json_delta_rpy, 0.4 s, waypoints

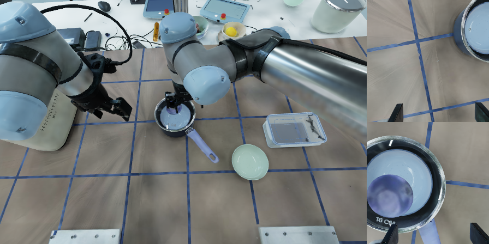R 519 -15 164, -6 -6 -100, 15 -99 5, 88. L 455 221 241, -1 -4 -100, -17 -99 4, 87. Camera 223 -14 696, 42 4 -91, -2 -100 -5

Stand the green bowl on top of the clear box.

{"right": {"position": {"x": -91.3, "y": -123.3, "z": -28.0}, "rotation": {"roll": -7.1, "pitch": -2.6, "yaw": -35.0}}, "left": {"position": {"x": 0.1, "y": -0.1, "z": -0.3}, "grip": 1.00}}
